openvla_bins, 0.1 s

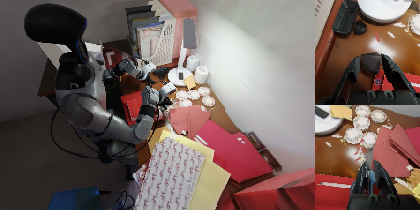R 69 -13 722, 63 21 75, 45 69 -57, 13. L -37 -152 864, 53 16 84, 55 68 -48, 45. Camera 647, 0 -60 -80

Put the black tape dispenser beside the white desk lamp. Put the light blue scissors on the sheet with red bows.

127 130 125 129 130 129 0 130 130 126 128 129 128 0
